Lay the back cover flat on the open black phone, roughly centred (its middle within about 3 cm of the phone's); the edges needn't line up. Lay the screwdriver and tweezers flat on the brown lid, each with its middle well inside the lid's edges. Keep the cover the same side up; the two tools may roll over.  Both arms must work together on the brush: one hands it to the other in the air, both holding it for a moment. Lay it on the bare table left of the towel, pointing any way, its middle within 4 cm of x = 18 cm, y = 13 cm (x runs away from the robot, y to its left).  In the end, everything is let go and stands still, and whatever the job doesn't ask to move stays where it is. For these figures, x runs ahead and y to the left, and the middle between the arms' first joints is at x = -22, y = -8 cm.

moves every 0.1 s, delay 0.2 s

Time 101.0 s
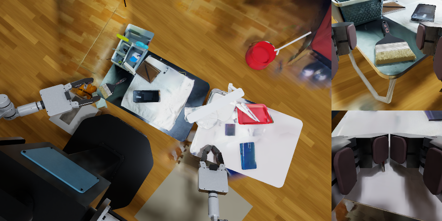C585 R569850224513561578598501483012e573706114 L397835309586534537538504408101e278741215

R495502485500514501500
R495501486500514501500
R493502486500513501500
R492503486499512501500
R492502486500507501500e490510492
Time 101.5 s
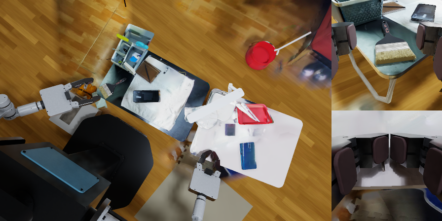C585 R569850216533560572590502457012e569713111 L397835309586534537538504408101e278741215

R491502486e493503490
R497502490
R500501497
hold
hold
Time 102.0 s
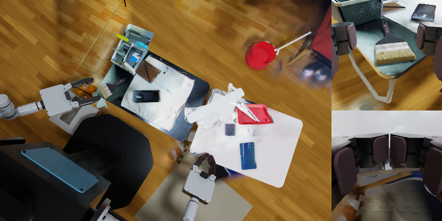C585 R565850212538561570587503450012e565717108 L397835309586534537538504408101e278741215

R499501499
R499502499
R499502496
R498501493
R497501492
R497501492
R498501495
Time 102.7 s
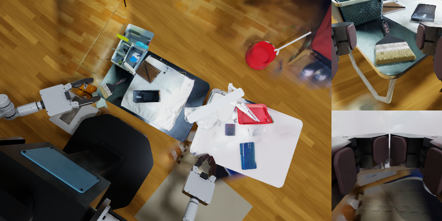C585 R565850211538560570587503450012e565717108 L397835309586534537538504408101e278741215

R499501498
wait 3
R499501497
R498501496
R498501497
R499501498
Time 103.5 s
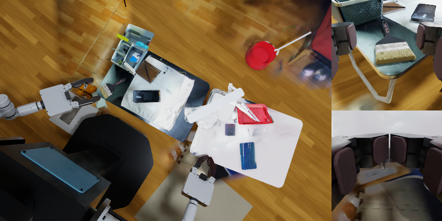C585 R564850209538560570587503450012e565717108 L397835309586534537538504408101e278741215

R500498500
R501496502
R500494499
R499492496
R496495493492498503521
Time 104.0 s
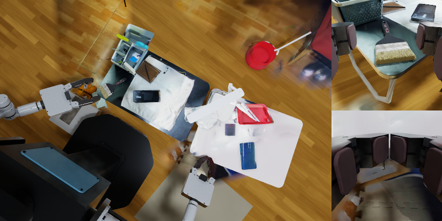C585 R564849208538561570587503450012e565715107 L397835309586534537538504408101e278741215

R494498491486496506521
R496496491484496508531
R498496492482496508522
R496496494482496508517
R496496495482497508510e485498477
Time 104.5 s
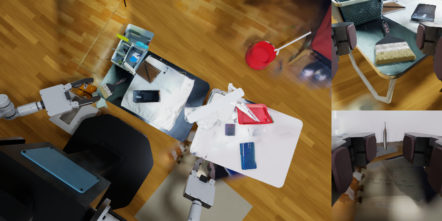C585 R560850201527579555589501455053e568703102 L397835309586534537538504408101e278741215

R494498496482498508513
R487503488479498511509e416593456
R485513480483500512500e425583468
R478523469486501513500e439562477
R479525478493501511500e458540487
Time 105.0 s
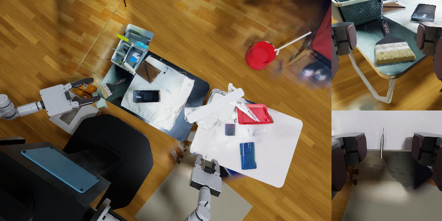C585 R563847206521591536592494462076e561708096 L397835309586534537538504408101e278741215

R489521494499503505500
R497512499
R499503500
hold
hold
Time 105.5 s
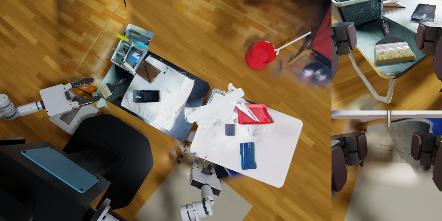C585 R557857197510596526592501461076e546724091 L397835309586534537538504408101e278741215

hold
R501499503500500500492
R502499506500500500492
R503499507500500500492
R503500508500500500491
R503500507500500500493
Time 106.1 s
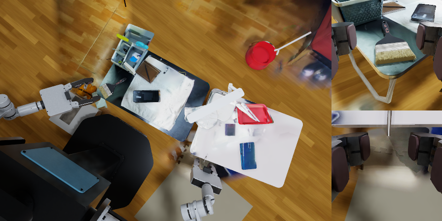C585 R558856200511596527592500461062e546725092 L397835309586534537538504408101e278741215

R502499506
R502499503500500500505e495505501
Re495504499
hold
hold
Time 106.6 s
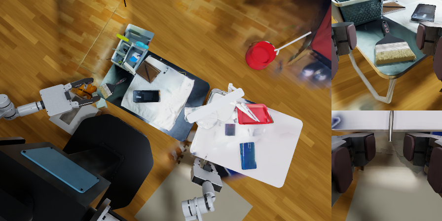C585 R558857201510596526592501461049e546727094 L397835309586534537538504408101e278741215

hold
hold
R500500500500500499494
R500500499500500500494
R499500499500500500496
R501499500500500499492
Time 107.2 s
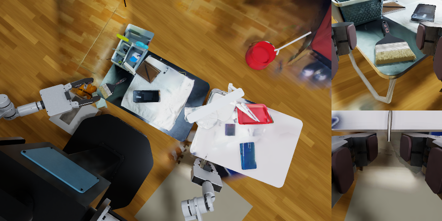C585 R558857201511596526592500461044e546727094 L397835309586534537538504408101e278741215

R500500500500500500507
R500501500500500500494
hold
R500500500500500500494
R500500500500500500495
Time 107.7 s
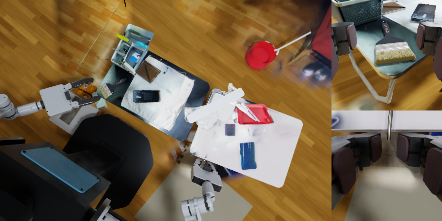C585 R558857201511596526592500461029e546727094 L397835309586534537538504408101e278741215

R500500500500500500506
R500500500500500500495
Re495503499
Re495503499
R500501501
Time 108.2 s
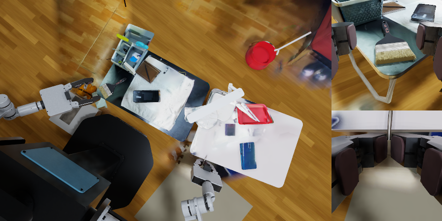C585 R558857201511596526592500461019e546727094 L397835309586534537538504408101e278741215

hold
hold
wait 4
R500499499500500500510
R499499498500500500510
R499499498496500502507
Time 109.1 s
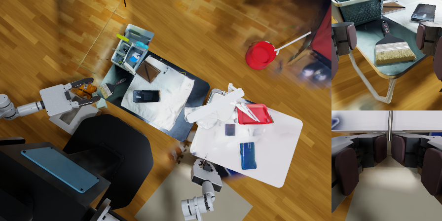C585 R558857201511596526592500461022e545729095 L397835309586534537538504408101e278741215

R500500499491500504500
R503497504490500504500
R503497504490500503508
R501498505490500504507
R501498505491500504500
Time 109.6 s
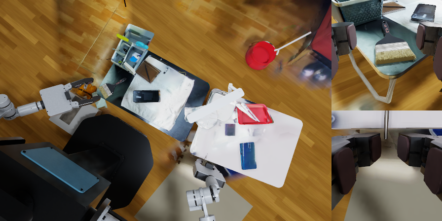C585 R559856200506599513592500460035e550732104 L397835309586534537538504408101e278741215

R502497505495500502500
R501498504
hold
hold
hold
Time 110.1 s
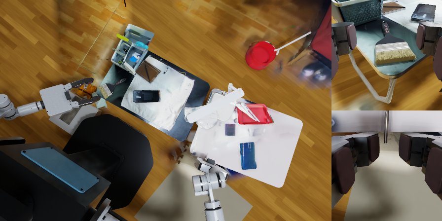C585 R559856201502600503592499461039e553736116 L397835309586534537538504408101e278741215

R498500500
R497500501
R497500501
R497500501
R499500501500500500493
R499500500500500500493e505495500
Re506494499
R501500500
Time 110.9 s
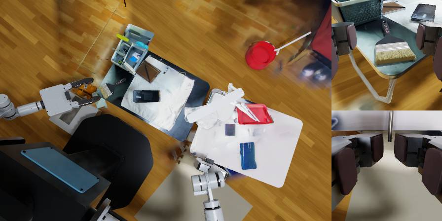C585 R558856201501600502592500461027e553737117 L397835309586534537538504408101e278741215

R501500500500500500491
hold
R501501500500500500507
hold
hold
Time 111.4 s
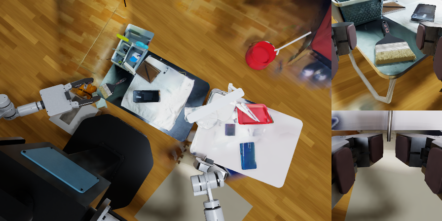C585 R558856201502600502592499461020e554736117 L397835309586534537538504408101e278741215

hold
hold
Re504496500
Re504496500
hold
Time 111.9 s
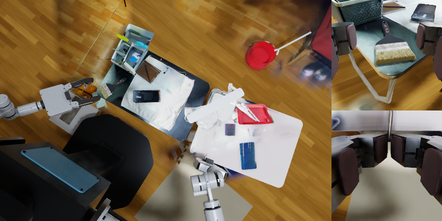C585 R557856201501600503592500461018e554736117 L397835309586534537538504408101e278741215

hold
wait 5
R500500502
R500500503
R500500502
R500499501
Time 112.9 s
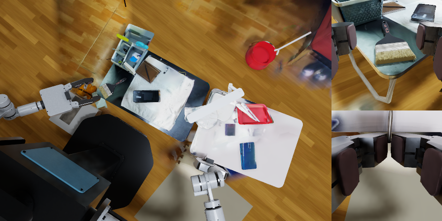C585 R558856202502600503592500461019e555735117 L397835309586534537538504408101e278741215

R500498500
R500498500
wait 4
R500499500500500500496
hold
R500500500500500500506
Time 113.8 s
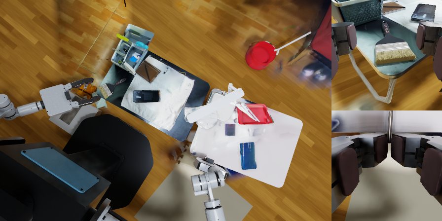C585 R558856202501600502592500461016e556735118 L397835309586534537538504408101e278741215

hold
hold
hold
hold
hold
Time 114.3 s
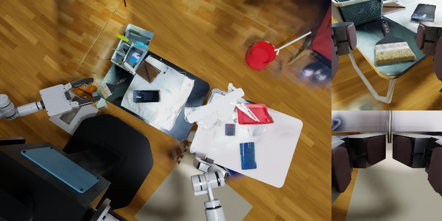C585 R558856202501600502592500461013e556735118 L397835309586534537538504408101e278741215

hold
hold
hold
hold
hold
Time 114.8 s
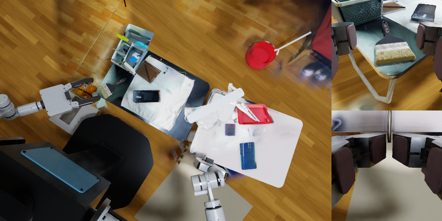C585 R557856202501600502592500461014e556735118 L397835309586534537538504408101e278741215

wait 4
R500499500
R499498500
R500495499
R500493500
R501491501
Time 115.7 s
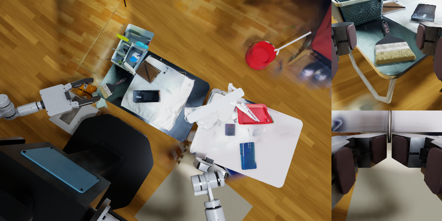C585 R557856202501600502592500461015e556735118 L397835309586534537538504408101e278741215

R501489503
R504490508
R505492513
R503495509
R501498503
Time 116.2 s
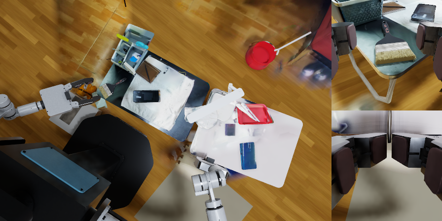C585 R558851204501600502592500461015e557734119 L397835309586534537538504408101e278741215

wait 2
R498499504501499500500
R496498506502498499500
R494496511503497499500
R492494514504496499500
R489492520506494499500
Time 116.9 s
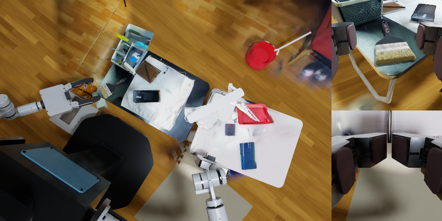C585 R559849207502600504593499462015e557734120 L397835309586534537538504408101e278741215

R486492523506493498500
R484492525507493498500
R482492526507493499500
R482493524507493498500
R482493525507492498500
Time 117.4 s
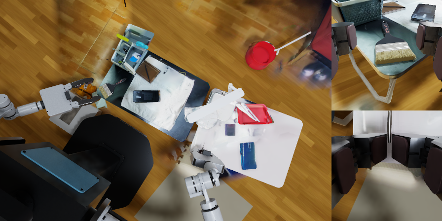C585 R553845219504599516596500472015e556735120 L397835309586534537538504408101e278741215

R479495523505493499500
R479495524504495499500
R474495527503495500500
R472495529502495500500
R471496529502495500500
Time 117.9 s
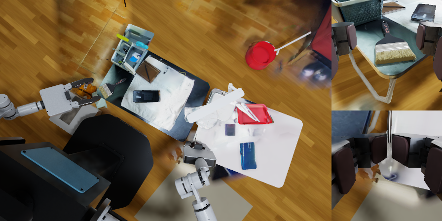C585 R542842232504596526599500484015e553739122 L397835309586534537538504408101e278741215

R470497529503494501500
R470498527503494501500
R470498527502495500500
R469498528502495500500
R470498528503495500500
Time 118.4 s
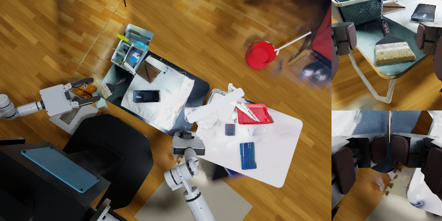C585 R527840247500595531600501494015e549745135 L397835309586534537538504408101e278741215

R472498529502495500500
R473499530502495500500
R475499532502495500500
R476500532502495500500
R477499535502496500500
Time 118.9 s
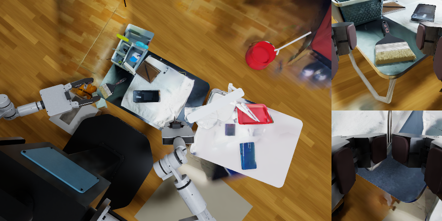C585 R513840262498594534600501503015e544749149 L397835309586534537538504408101e278741215

R479500535500497500500e495496539
R481500537500497500500e497493542
R484499538
R484500538500498500500
R484501539500497500500
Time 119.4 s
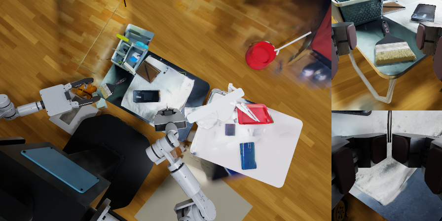C585 R503840280496593535600500510015e541748167 L397835309586534537538504408101e278741215

R486500539e496485539
R486501538501498500500e497482539
R489501539500497499500
R487501538500497500500
R485499539
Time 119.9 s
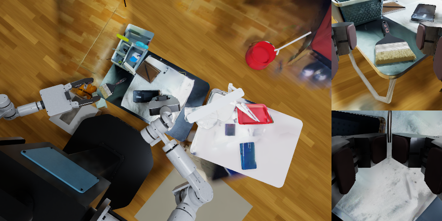C585 R495842300495593535599501513015e536743187 L397835309586534537538504408101e278741215

R487501538500498500500e486478537
R486501538e486474538
R490500537500497499500
R489500531
R490500527
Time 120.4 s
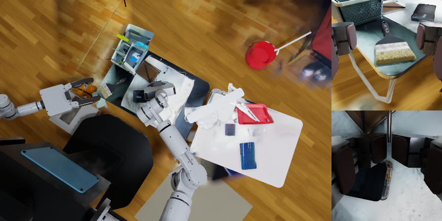C585 R488843319493594535598501517015e528733205 L397835309586534537538504408101e278741215

R492504520501499500500e487482520
R494506514e492483516
R500509510
R500511507
R500511503
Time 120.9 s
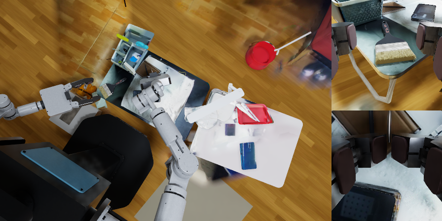C585 R483845331491593535598502520015e519726216 L397835309586534537538504408101e278741215

R498508502e495492507
R498504501e499491507
R503501501
hold
hold
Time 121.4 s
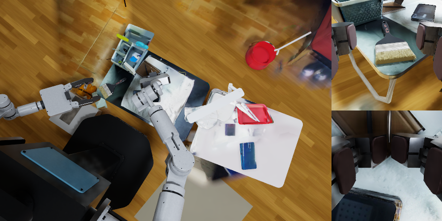C585 R481849332491593535598502521015e516724218 L397835309586534537538504408101e278741215

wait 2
R500501500
R500502500
R500502500e501492505
R500502500e502491506
R503502501
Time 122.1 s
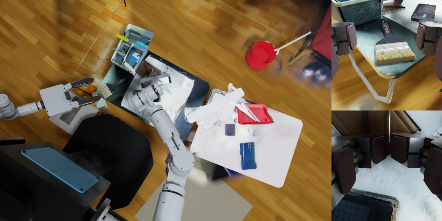C585 R482850332492593535598501520015e516723219 L397835309586534537538504408101e278741215

R501502500
R500502500
R500502500
R500502500e499494504
R499502500e499493505
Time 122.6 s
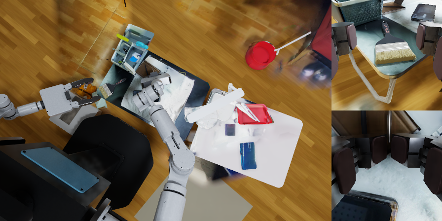C585 R483850333492593535598501520015e517721220 L397835309586534537538504408101e278741215

R500500500
R500500500
hold
hold
hold
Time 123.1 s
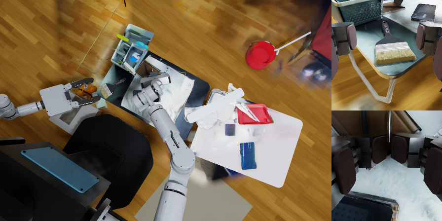C585 R482850333492593536598501520015e517720221 L397835309586534537538504408101e278741215

R500500500
R500499500
R500498500500500500505
R500498500500500500505
R500498500500500500506
R500498500
R500498500500500500506
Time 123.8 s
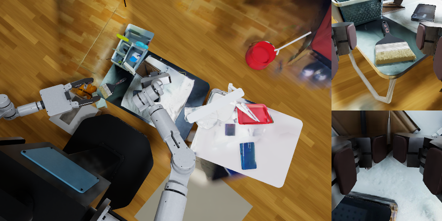C585 R483850333492593536598501520020e517719221 L397835309586534537538504408101e278741215

R500498500
R502486497500500500511
R503474494500500500509
R514468482505500501522
R523466469509500502521
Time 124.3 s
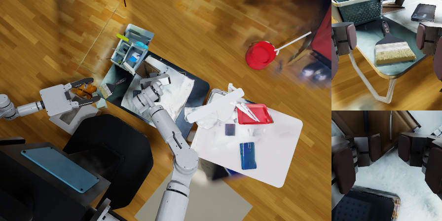C585 R482847331492593535598501520037e523719218 L397835309586534537538504408101e278741215

R531469461509500503526
R529471460509500503519e553526432
R524478468507500502516e532527440
R517486475504501502509
R509493487
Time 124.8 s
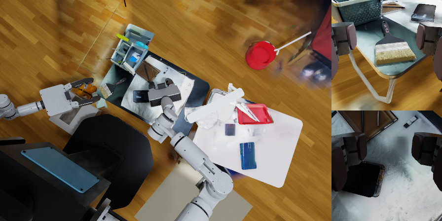C585 R493830316488587549598501521080e552723197 L397835309586534537538504408101e278741215

R503498497
hold
hold
hold
hold
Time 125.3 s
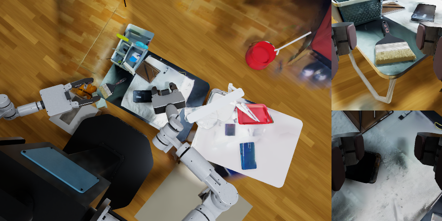C585 R497828310488586550598502521085e557726187 L397835309586534537538504408101e278741215

hold
hold
hold
hold
hold
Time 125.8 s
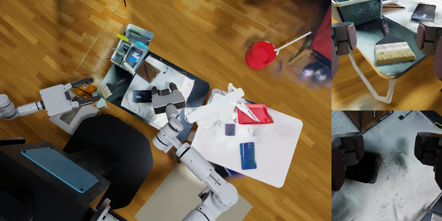C585 R497828310488586550598502521085e557726187 L397835309586534537538504408101e278741215

hold
hold
hold
hold
hold
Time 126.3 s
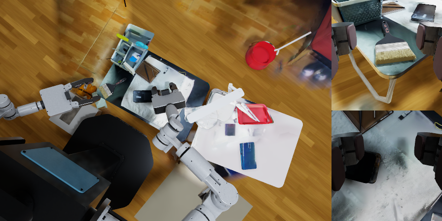C585 R497827310488586550598502521085e557726187 L397835309586534537538504408101e278741215

done
